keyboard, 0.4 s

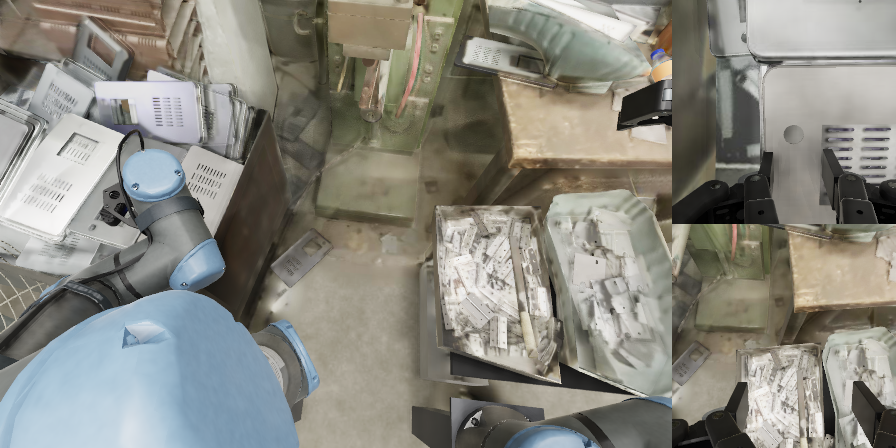R 340 342 271, 5 88 47, 99 0 -11, 71. L -378 691 277, -36 93 4, 26 6 96, 35. Camera 761, -5 91 42, 100 6 0

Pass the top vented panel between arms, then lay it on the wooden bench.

R> a33 f9 s4 i4 q7 j2 x15 L> d7 r73 s1 k2 q2 l1 x35
